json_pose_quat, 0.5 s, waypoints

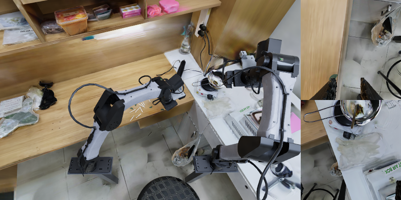R 276 -361 308, 45 -1 -89, -1 -100 1, 94. L 300 -97 80, 18 -26 -95, -88 -47 -4, 27. Camera -162 17 857, 54 -1 -84, -1 -100 0
{"right": {"position": [0.276, -0.361, 0.308], "rotation": [0.005, 0.973, -0.002, 0.232], "gripper": 0.094}, "left": {"position": [0.300, -0.097, 0.080], "rotation": [0.066, 0.845, -0.509, 0.146], "gripper": 0.027}}

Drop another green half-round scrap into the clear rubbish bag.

{"right": {"position": [0.275, -0.361, 0.308]}, "left": {"position": [0.335, 0.004, 0.039], "rotation": [0.004, 0.865, -0.501, 0.027], "gripper": 0.028}}
